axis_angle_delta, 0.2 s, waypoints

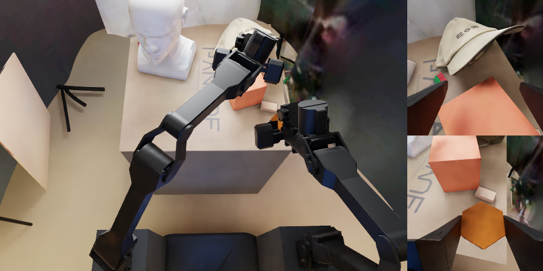R 335 -189 109, 73 13 -68, 18 -98 0, 45. L 522 -113 140, 75 -21 -63, -28 -96 -1, 86. Camera -8 24 785, 41 0 -91, -1 -100 -1

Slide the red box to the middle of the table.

right position: 0.0 0.0 0.0; rotation: -0.21 0.98 0.03 0.1; gripper: 4.0
left position: 0.4 -0.2 -0.2; rotation: -0.56 -0.60 -0.57 0.5; gripper: 7.2
